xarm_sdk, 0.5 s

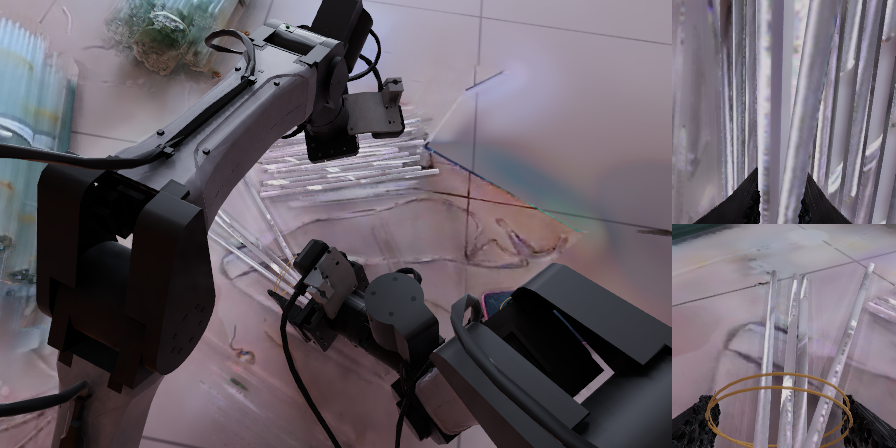R 298 33 33, 57 75 -34, 79 -61 -1, 61. L 504 -35 49, 30 -19 -93, -95 -13 -28, 14. Camera 122 -7 581, 42 -3 -91, -3 -100 2
right.set_servo_cartesian([298.0, 33.2, 32.8, -177.9, -70.3, 50.4])
right.set_gripper_position(551)
left.set_servo_cartesian([504.0, -34.6, 49.4, -163.2, -13.0, -85.8])
left.set_gripper_position(127)

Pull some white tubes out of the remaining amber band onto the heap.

right.set_gripper_position(490)
left.set_servo_cartesian([500.9, -47.7, 30.8, -165.3, -13.8, -87.2])
left.set_gripper_position(112)
